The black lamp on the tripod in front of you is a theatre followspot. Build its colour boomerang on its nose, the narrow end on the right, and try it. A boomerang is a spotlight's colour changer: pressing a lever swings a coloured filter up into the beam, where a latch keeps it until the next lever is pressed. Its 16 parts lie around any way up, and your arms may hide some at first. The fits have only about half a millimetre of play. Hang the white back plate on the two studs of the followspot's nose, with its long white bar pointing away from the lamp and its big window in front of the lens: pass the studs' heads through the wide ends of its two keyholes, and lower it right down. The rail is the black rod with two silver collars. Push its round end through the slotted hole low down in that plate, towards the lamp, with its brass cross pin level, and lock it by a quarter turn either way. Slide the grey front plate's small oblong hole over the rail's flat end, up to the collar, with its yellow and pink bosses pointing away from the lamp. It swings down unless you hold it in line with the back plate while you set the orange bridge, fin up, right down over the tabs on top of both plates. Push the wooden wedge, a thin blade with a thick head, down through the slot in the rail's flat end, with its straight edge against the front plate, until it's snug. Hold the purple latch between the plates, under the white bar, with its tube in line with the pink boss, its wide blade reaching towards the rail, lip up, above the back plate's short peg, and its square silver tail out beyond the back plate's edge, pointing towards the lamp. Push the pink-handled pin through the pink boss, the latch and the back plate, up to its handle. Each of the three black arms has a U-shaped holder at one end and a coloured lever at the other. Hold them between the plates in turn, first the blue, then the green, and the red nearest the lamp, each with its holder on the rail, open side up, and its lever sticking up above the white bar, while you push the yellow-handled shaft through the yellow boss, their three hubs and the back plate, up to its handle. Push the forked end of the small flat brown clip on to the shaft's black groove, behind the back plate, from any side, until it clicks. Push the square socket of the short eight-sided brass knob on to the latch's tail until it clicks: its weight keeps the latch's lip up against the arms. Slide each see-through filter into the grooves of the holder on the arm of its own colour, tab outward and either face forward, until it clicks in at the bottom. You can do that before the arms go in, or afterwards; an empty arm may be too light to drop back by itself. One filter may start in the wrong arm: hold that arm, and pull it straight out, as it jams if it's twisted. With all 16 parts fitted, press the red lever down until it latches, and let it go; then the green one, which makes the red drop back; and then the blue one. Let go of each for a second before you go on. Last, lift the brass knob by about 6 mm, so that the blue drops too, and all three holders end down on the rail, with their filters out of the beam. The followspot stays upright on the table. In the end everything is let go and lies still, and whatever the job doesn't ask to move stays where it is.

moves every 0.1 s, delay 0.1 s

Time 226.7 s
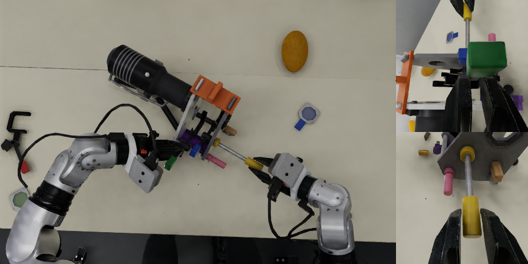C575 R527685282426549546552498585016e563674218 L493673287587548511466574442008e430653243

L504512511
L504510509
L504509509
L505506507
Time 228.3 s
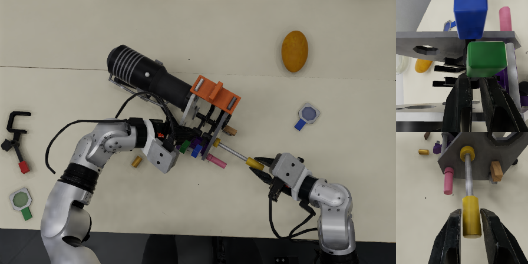C575 R527684281426549546552498586016e564674218 L498682296586549512466573441008e441658251

L502499499
L502499499
L502499499
hold
hold
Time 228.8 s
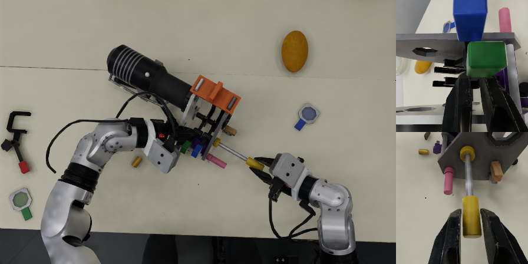C575 R527684281426549546552498586016e564674218 L499682296586549511465573442008e441658251

hold
hold
L501499501
L501498501
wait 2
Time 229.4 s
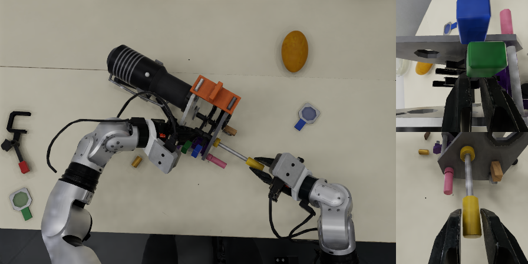C575 R527684281426549546552498586016e564674219 L499681296586549511465574442008e441658252

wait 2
R497500502
R494500503
R491500504
R490501504
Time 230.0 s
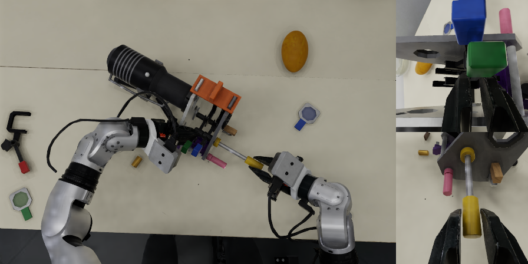C575 R526684282426549546552498586016e563674219 L499681296586549511465574442008e441658252

R492501503
R492500503
R492500503500499501490
R492500503
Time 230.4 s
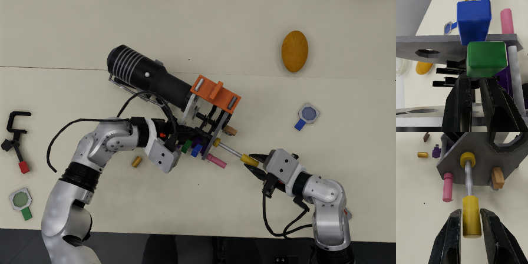C575 R524684283426549546552498586016e563674221 L499681296586549511465574442008e441657252

R495501502
R497500501
R497500500
R497500500
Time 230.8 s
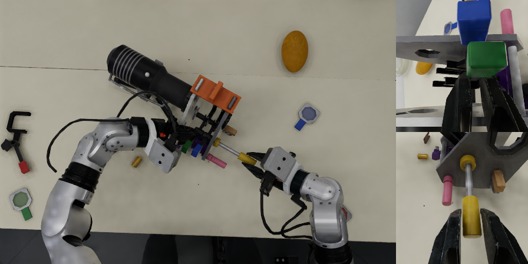C575 R523684284425549545551499586016e562675222 L499681296586549511465574442008e441657252

R497500500
hold
hold
hold
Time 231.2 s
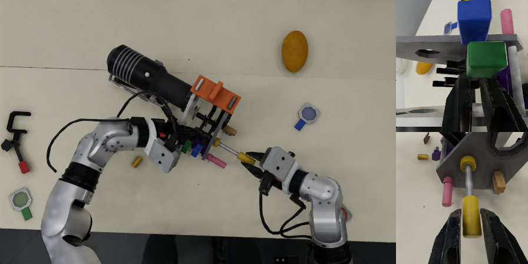C575 R523684284425548546551498586016e562675222 L499681296586549511465574442008e441657252

hold
L500501500501500500514
L500501500501500500510
L500501500501500501508
hold
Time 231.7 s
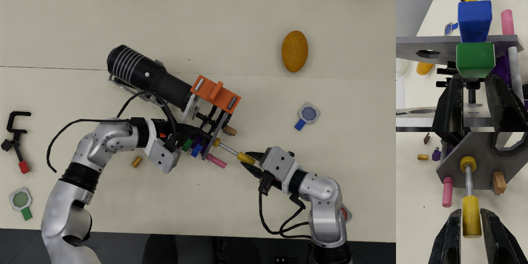C575 R523684284425548546551499586016e562675222 L499681296587549511466574442017e441658252

hold
hold
hold
hold
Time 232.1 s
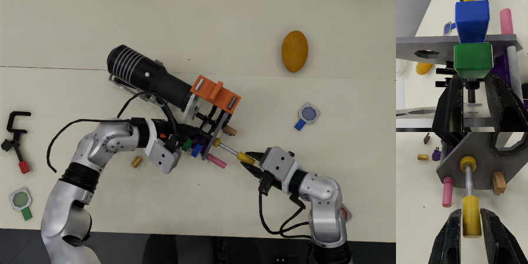C575 R523684284425548546551499586016e562675222 L499681296586550511465574443017e440657251

L492495499
L484490497
L478486495
L480484494
L473490494503501503500
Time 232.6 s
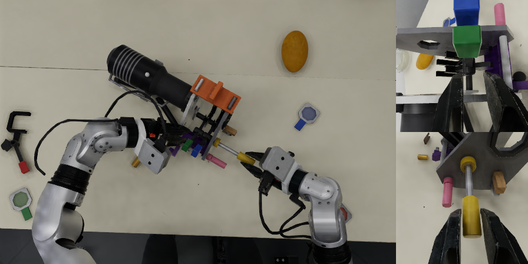C575 R523684284425548546551498586016e562675222 L493679296585551512464574443017e437655250

L466495493506500509500
L470499494506500509500
L471504493507501512519
L468508493507500515519
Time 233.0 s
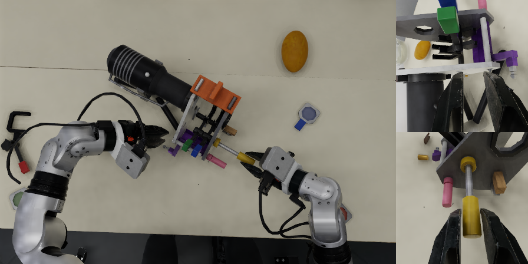C575 R523684284425548546551498586016e562675222 L482678294580558516458573447021e432651246

L471507494506500513512
L472508495505499513500
L468510494504499514500
L468510495504498514500
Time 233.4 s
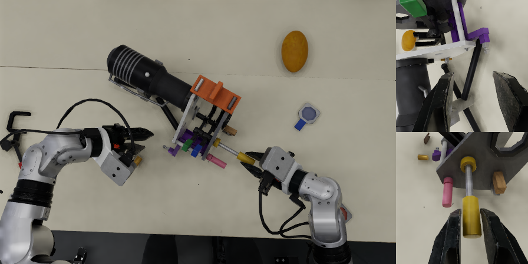C575 R523684284425548546551498586016e562675222 L471680293570569521446569452036e428649242

L468510495504499514500
L465511494503498515500
L465510494502497515500
L464510494502497515500
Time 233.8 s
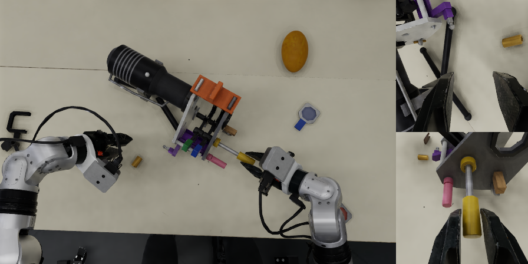C575 R523684284425548546551498586016e562675222 L460684291556579526436561453036e425645238

L462510494502497515500
L462510494502497515500
L461509494501497515500
L459509493501497516500
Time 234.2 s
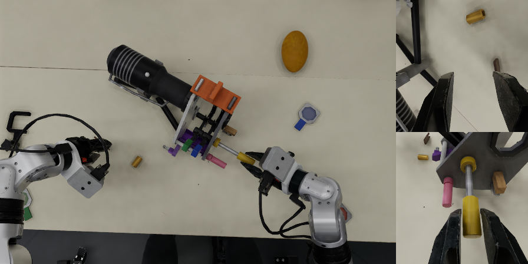C575 R523684284425548546551498586016e562675222 L448687290541586530428551453036e423642235

L459508493501497515500
L457508492501496516500
L456507492501496516500
L457507492500496516500
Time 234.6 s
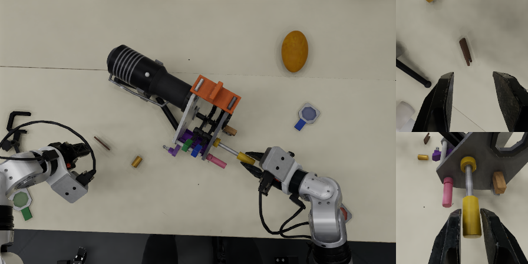C575 R523684284425548546551498586016e562675222 L435690288524591533421538452036e422640232

L456506493500497516500
L454506492500497517500
L454506491499497517500
L454506491499498517500
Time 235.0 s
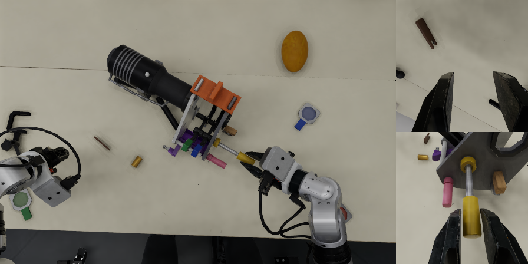C575 R523684284425548546551498586016e562675222 L421692286507593535416525451036e422638230

L454507492500498517500
L455507491499498517500
L467505493499498512500
L473508493499499510500
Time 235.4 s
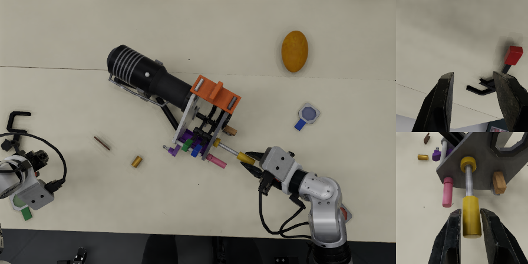C575 R523684284425548546551498586016e562675222 L409694286491593537413511451036e421638230

L478510495499500508500
L479512495499500509500
L480511494498499508500
L483508495499499507500
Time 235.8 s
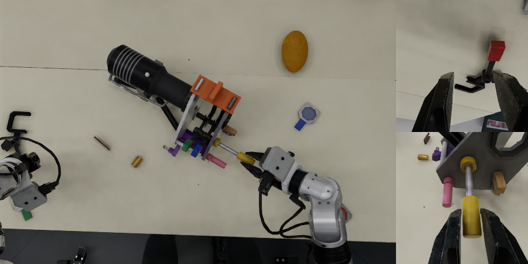C575 R523684284425548546551498586016e562675222 L403696285484591538412504453036e422639230

L485508494498499505500
L486507495499500505500
L486508494498500505500
L486507495498500505500
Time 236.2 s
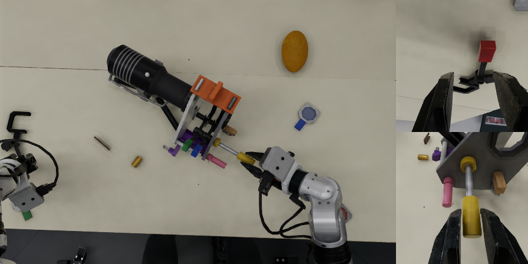C575 R523684284425548546551498586016e562675222 L400698285480590538412501453036e422640231

L487507494498499504500
L489503495498498504500
L492502495499498503500
L494502494498499502500
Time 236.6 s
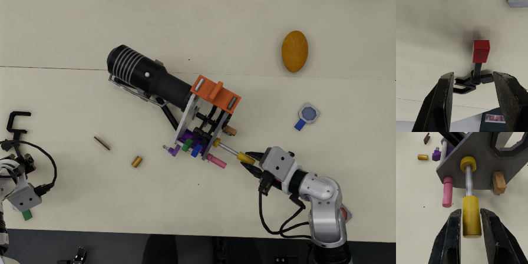C575 R523684284425548546551498586016e562675222 L398700285478590538411498454036e422641231

L495501495
L494501495
L495501496
L496500497
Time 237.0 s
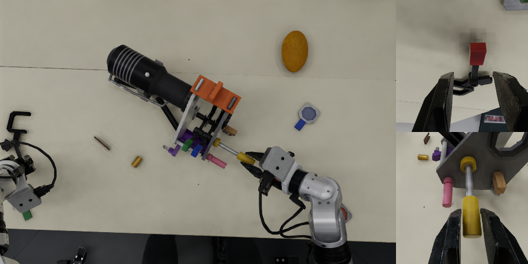C575 R523684284425548546551498586016e562675222 L397700285477590538412497454036e422641231

L498500499
hold
hold
hold
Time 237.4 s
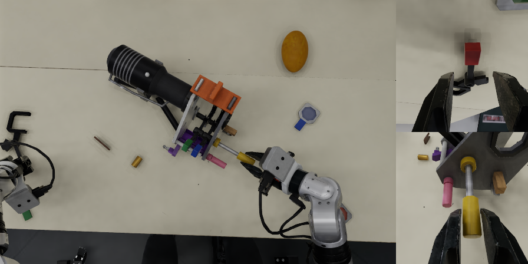C575 R523684284425548546551498586016e562675222 L396700284476590537412496453036e422641231

hold
L501506500
L501511500
L501513500
L500512499
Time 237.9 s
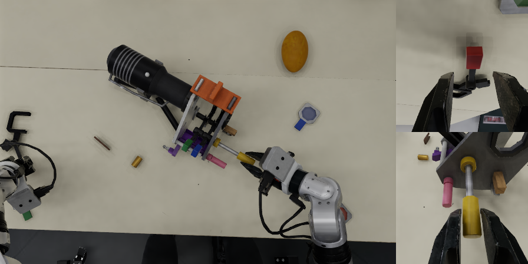C575 R523684284425548546551498586016e562675222 L397702284477590537412496453036e422642231

L500509499
L499508499
L500509499
L500510499
